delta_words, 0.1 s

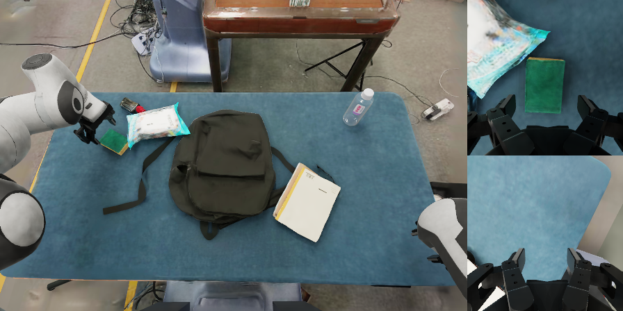R 470 681 47, 0 100 0, 36 0 -93, 55. L -474 764 432, 0 100 -3, -45 -3 -89, 78. Camera 855, -2 91 40, 100 2 0

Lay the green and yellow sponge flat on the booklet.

R right 0 L left 10 down 4 away 8 tipaway 1 cw 2 close 1
